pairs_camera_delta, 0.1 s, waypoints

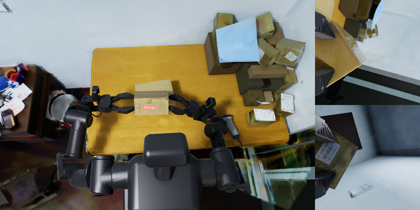R 64 -15 1066, -90 -25 -36, -2 -80 60, 61. L -122 -12 1060, 100 -3 5, 6 83 -56, 61. Camera 1258, 1 -34 -94

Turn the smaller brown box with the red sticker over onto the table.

R: position x=-10 y=+63 z=-1 rotation rx=-32.3 ry=-4.0 rz=+1.4 grip=-1 | L: position x=+0 y=+63 z=-1 rotation rx=-30.3 ry=+15.5 rz=-19.6 grip=-1
